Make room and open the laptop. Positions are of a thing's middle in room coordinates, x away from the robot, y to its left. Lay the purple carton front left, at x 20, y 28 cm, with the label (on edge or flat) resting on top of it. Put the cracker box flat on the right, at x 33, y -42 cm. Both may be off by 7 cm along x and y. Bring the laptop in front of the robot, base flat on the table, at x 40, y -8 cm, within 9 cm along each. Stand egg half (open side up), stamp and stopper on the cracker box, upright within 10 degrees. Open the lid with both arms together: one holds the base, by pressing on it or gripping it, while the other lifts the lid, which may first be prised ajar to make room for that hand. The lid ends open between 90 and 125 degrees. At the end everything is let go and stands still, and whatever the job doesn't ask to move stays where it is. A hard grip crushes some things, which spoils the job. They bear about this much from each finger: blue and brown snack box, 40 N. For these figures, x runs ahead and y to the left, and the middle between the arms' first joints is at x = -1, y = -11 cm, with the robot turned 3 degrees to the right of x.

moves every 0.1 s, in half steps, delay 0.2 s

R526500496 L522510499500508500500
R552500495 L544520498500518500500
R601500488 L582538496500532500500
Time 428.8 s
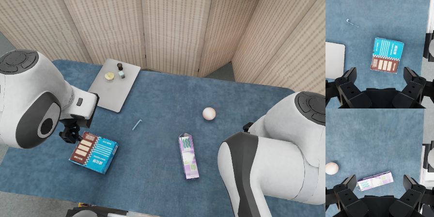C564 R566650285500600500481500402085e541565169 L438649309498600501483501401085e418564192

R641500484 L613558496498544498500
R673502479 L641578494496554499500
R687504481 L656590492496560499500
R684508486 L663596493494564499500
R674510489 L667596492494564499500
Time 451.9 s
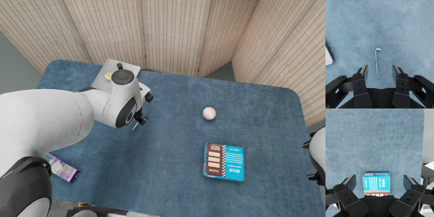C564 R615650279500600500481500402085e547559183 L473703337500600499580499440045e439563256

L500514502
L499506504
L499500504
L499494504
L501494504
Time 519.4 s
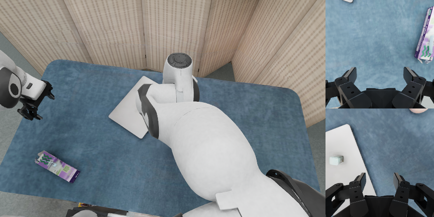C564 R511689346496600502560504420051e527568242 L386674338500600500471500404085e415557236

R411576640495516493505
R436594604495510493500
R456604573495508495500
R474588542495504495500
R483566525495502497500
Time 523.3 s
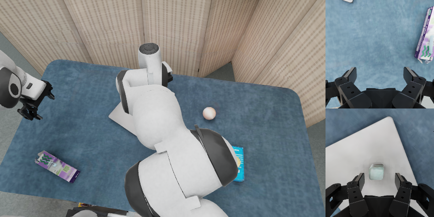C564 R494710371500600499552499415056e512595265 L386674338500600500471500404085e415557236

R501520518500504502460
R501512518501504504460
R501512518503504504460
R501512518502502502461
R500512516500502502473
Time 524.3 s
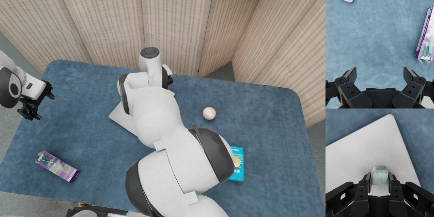C564 R494714371500600500551500414027e511597266 L386674338500600500471500404085e415557236

R501442504
R502424498
R505432491
R508446487
R512464482
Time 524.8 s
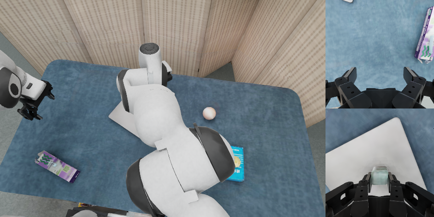C564 R493710375499600501550502413027e512598267 L386674338500600500471500404085e415557236

R514476482495498497490
R514482482495498495490
R514482482497498494490
R512482484
R508482487
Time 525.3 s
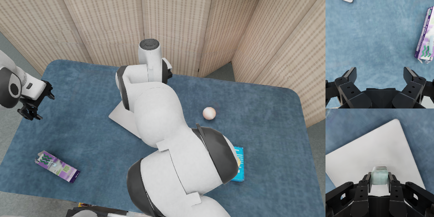C564 R492706375498600501550501414027e512596266 L386674338500600500471500404085e415557236

R506488487
R504494487
R501500490
R499504494
R496506499
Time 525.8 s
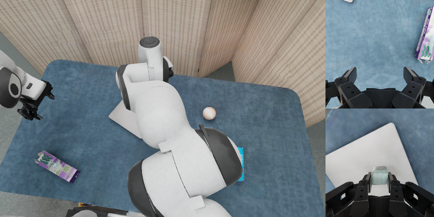C564 R494703373500600500551500414027e513594265 L386674338500600500471500404085e415557236

R496504503
R499502506
R499502508
R501502508
R501502508
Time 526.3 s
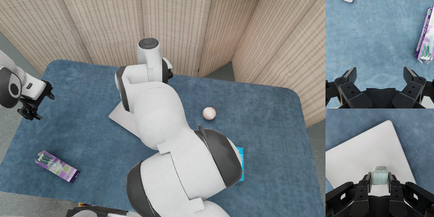C564 R494704372500600499551499414027e513593264 L386674338500600500471500404085e415557236

R501502506
R499504504
R499504504
R500504502
R500504502
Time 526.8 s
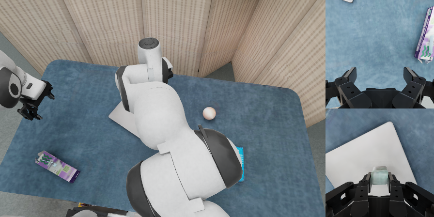C564 R494703372500600500551500414027e513592264 L386674338500600500471500404085e415557236

R504480497 L518508514
R509454493 L534516527500504500500
R539434462498494500490 L566528553500508500500
R565416430498490502490 L590542576500508498500
R597426385496484503490 L607558602498510500500
R617444354497478505490 L614572619498512500500
R626464333497474505490 L617580627498514502500
R626480324497474507490 L616582631498516502500
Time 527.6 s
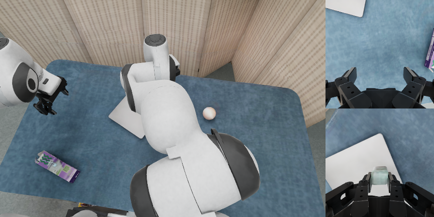C564 R504695368502600501554500416027e517584259 L400676345503600500466501406085e419558242

R624488323497472507490 L614582631498516502500
R621488327499472506490 L614578631498516502500
R622486333499472506490 L614576631500516500500
R620484337499474508490 L616576631500516500500
R621482341501474508490 L617576629498516498500
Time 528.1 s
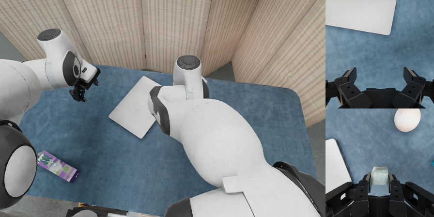C564 R529694341503600499565497424027e532567242 L425687365504600498457500410085e430565263

R621480345501474510490 L619576628498516498500
R616486350503474510490 L619576628496516499500
R611492357503474510490 L621576628498514498500
R581516387503480510490 L612574619498512498500
R553538418503484510490 L602570609498510498500
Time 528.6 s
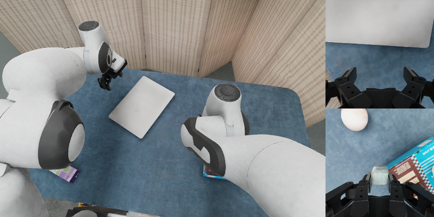C564 R554694315503600498575496434027e549559225 L448697385504600498448500415085e441579280

R524546454503490506490 L568574579
R509548480502492502490 L536578553
R504544497 L513564533
R503544506 L501544518
R503534508 L498524514
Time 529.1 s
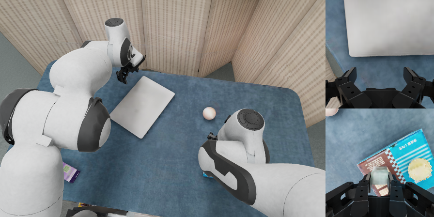C564 R562700301500600500579500439027e556558217 L463707398504600496442499419085e447594292

R501524508 L500512514501496496500
R501514508 L500510514501496496500
R499506508 L502512512
R501502510 L501514508
R501498510 L501514506
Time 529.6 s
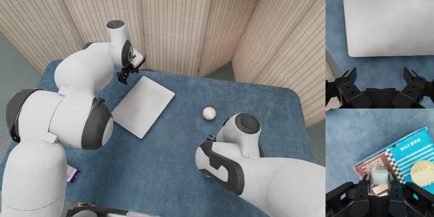C564 R562705301500600500580500440027e553558223 L463710399504600496442499418085e447597294

R503498508 L503512506
R501500504 L503508506
L503502504
hold
hold
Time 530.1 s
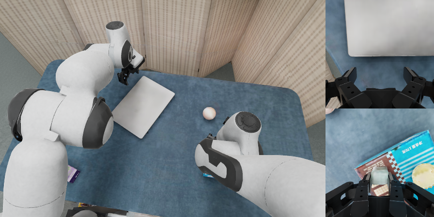C564 R563705302500600500580500440027e552558224 L463712400505600496443499418085e447599295

hold
hold
hold
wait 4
R500498500500500500518 L499510492
R500498500500500500518 L498522488500498500500
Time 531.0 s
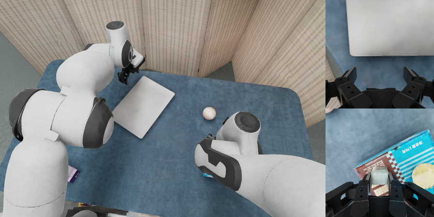C564 R563705302500600500580500440027e552559224 L463712401506600496443500418085e447599295

R500498500500500500518 L498536488
R500498500500500500511 L500548488
R500482500 L503548492
R500466500 L503544493
R500444500 L505536495
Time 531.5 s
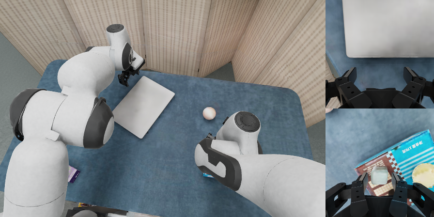C564 R563705302500600500580500440045e552558223 L463715400506600496444500417085e447600295

R500422498 L506526497
R501418496 L507518495
R503422493505502503500 L507514495
R505444491505502503500 L509510493
R507464491 L513510490
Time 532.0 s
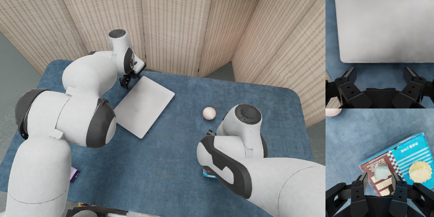C564 R562698303500600497581498441045e555558218 L463720399506600496444500417085e448602296

R507482491 L514510488
R509492491 L518508485
R509494491 L520506481
R509494491 L523506479
R507494491 L546504469498506502500
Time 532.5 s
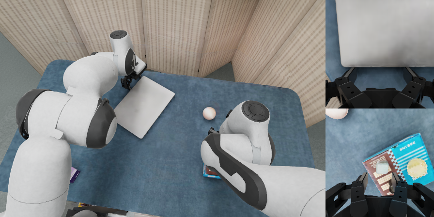C564 R562693303498600498581500441045e558557211 L465721398506600496443501418085e448602296

R503494492 L569504460498514502500
R499496492 L596502450498526502500
R495498493 L617502439496538503500
R495500495 L627504427496544503500
R496500499 L628504419494546501500
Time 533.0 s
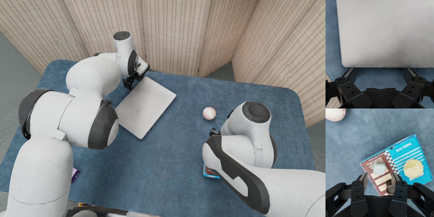C564 R563692303500600499580499440045e559557210 L469721398505600498439502421085e450602296

L602502425494536501500
L595502416492538501500
R500500500 L500500500500500500500
L500500500500500500500
L485500506
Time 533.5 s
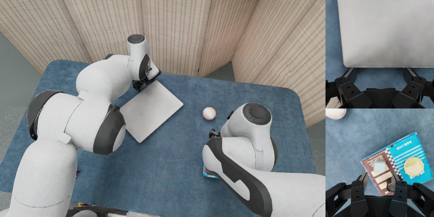C564 R562692302499600499580500440045e559557209 L482721395505600499426503432085e454602294

L487500506
L493500505
L496500503
hold
hold
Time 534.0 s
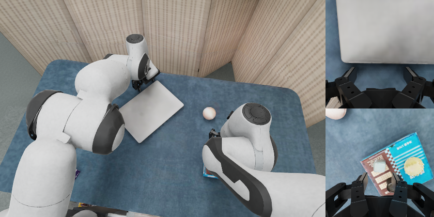C564 R562692302499600499580500440045e559557209 L481721395505600499427503432085e453602294

hold
L506502497494502503500
L509502491490502503500
L512502488490502503500
L516504488494502503500
L520506483
L523508479
L535508465496504503500
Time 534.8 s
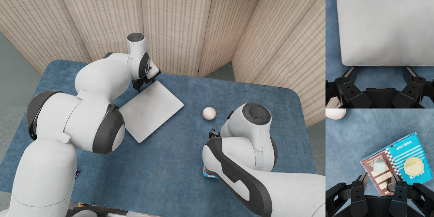C564 R562692302499600499580500440045e559557209 L482721394505600496426501433085e454602294

L554508452496510503500
L565508444496514503500
L572508439496518503500
L572508435496520503500
L569508432496520501500
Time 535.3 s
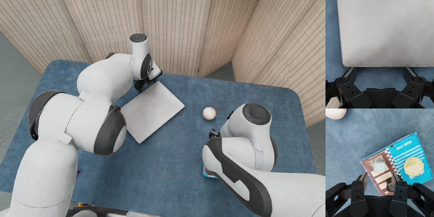C564 R562692302499600499580500440045e559557209 L484721393504600497424501435085e455602294

L565506430494522501500
L564506424494522501500
L561506421492524501500
L559504419492524501500
L557504415492524501500
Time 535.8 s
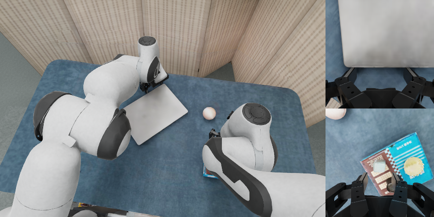C564 R562692302499600499580500440045e559557209 L492721390503600498418502443085e458602292

L554504413492524501500
L550504410492524503500
L548504408492524503500
L546504409492524503500
L543504407492524503500
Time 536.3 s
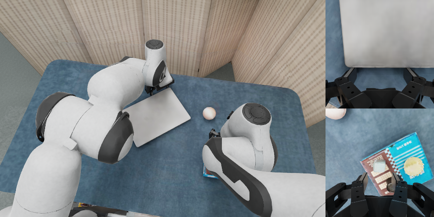C564 R562692302499600499580500440045e559557209 L499721386504600498412502452085e460601290

L541504407490524503500
L539504406490524503500
L535504404491526505500
L500500500500500500500
L500500500
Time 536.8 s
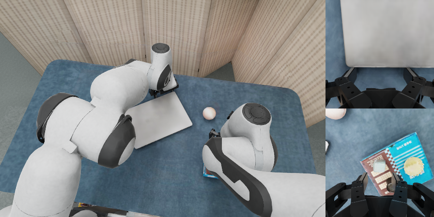C564 R562692302499600499580500440045e559557209 L505721382504600498408503460085e461599289

L494500503
L496500503
hold
hold
hold
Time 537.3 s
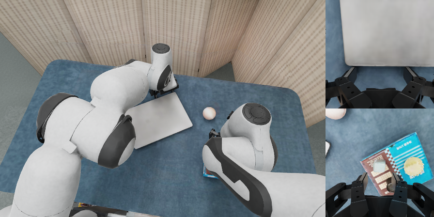C564 R562692302499600499580500440045e559557209 L505721381504600498408503461085e461599289

L493504497494500503500
L487506492490500503500
L488504488490502503500
L494504487492502503500
L503504479494504503500
L508504473496506503500
L523504448495512505500
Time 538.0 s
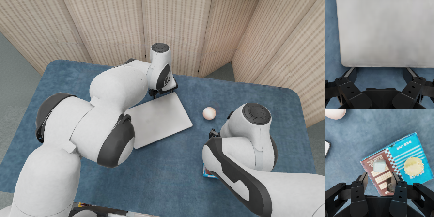C564 R562692302499600499580500440045e559557209 L504721380503600495408501460085e461599289

L536504426495518505500
L542504415495522505500
L548504408495524505500
L545504405495526505500
L541502403494526503500
L535502404492524503500
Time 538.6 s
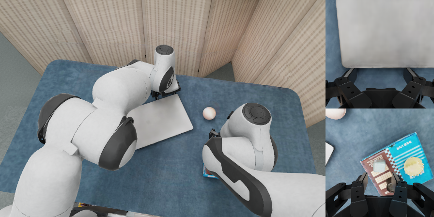C564 R562692302499600499580500440045e559557209 L508721378502600496406500467085e462599288

L529500405492524503500
L525500404493524505500
L523500404493526505500
L520500402493526505500
L518500402493526505500
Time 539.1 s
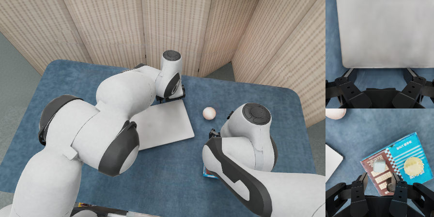C564 R562692302499600499580500440045e559557209 L514722371501600496403500477085e464597285

L514500403493526505500
L512500401493526505500
L510500402495526505500
L508502400495528505500
L506502398493528507500
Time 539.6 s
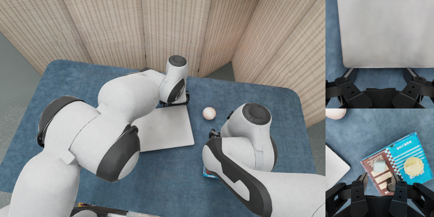C564 R562692302499600499580500440045e559557209 L518721365501600496401501488085e465594283

L502502399493528507500
L500500500500500500500
L500500500
L492500515
L494500513
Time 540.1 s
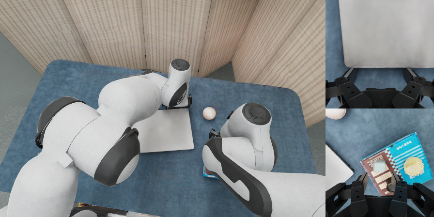C564 R562692302499600499580500440045e559557209 L521721361502600497400501493085e466593281

L495502511
L497504507
L500504502
L500506500
L500506500
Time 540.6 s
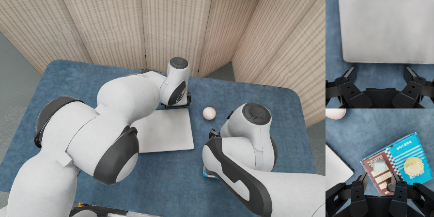C564 R562692302499600499580500440045e559557209 L520721363502600497400502491085e465593282

L497510494494504503500
L492514489491508505500
L494510485491506505500
L498508484494506503500
L499504478496508503500
L502500471498510502500
L506500443498516502500
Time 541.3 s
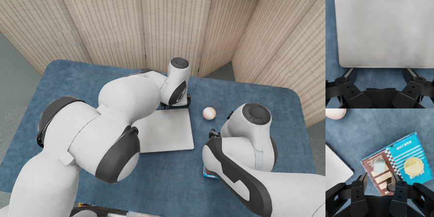C564 R562692302499600499580500440045e559557209 L519722361500600494400499492085e465594282

L510500414499522504500
L514500401499526504500
L516500389497530505500
L511498381497532505500
L505500380495532505500
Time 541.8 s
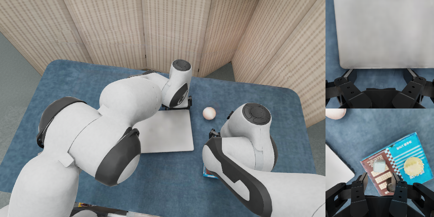C564 R562692302499600499580500440045e559557209 L521722359500600495400499497085e466593281

L497498426494520503500
L491498467494508501500
L486490498
L486482514
L488456514
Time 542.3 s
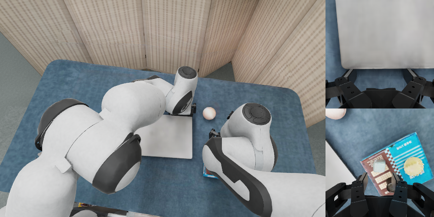C564 R562692302499600499580500440045e559557209 L525722352499600495400500507085e467591279

L492432511
L480426505490490499493
L463424497484476500493
L447440493478464499487
L437458495477456497493
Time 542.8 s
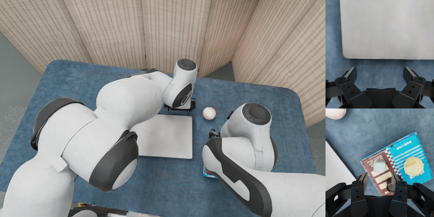C564 R562692302499600499580500440045e559557209 L523716355499600492400499503081e465590279

L435476495475452497487
L435486495475452495493
L438488493475452495487
L441488494477450493493
L441488494477450493487
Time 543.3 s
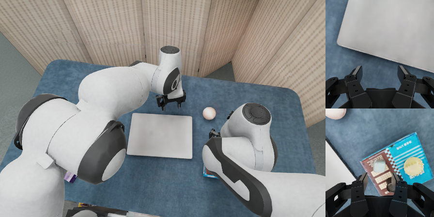C564 R562692302499600499580500440045e559557209 L513711356506597477403500476064e459588281

L440488492477450491493
L438490491478452489487
L436492487478452489493
R477500497500494502500 L435492485478450487487
R453500495498490502500 L435490483480450487493
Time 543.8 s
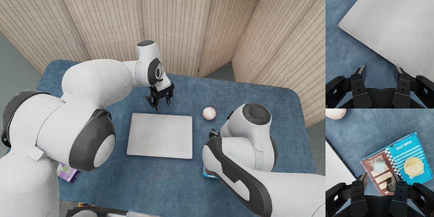C564 R562692302499600499580500440045e559557209 L503711358521592467415501447047e452588285

R426502490496484503490 L441486480482454486487
R403502488497480505490 L444484478484458488493
R399504486497480505492 L454480476486464490494
R391502483497480507493 L458480476488466490493
R390502481495482509494 L460480475488466490493
